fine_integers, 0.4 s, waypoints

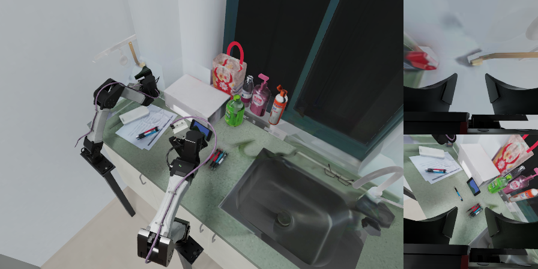R 278 -134 488, 61 71 -36, 79 -50 35, 71. L 530 470 380, 27 96 2, -7 0 100, 73. Camera -149 -566 1312, 46 40 -79, 65 -76 0
27829,-13444,48846,-19352,-13915,-15945,7074,53012,47050,38006,2140,20370,20546,7284

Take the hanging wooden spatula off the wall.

27819,-13436,48739,-19374,-13921,-15907,7036,54937,50474,39702,2048,20341,20578,7228
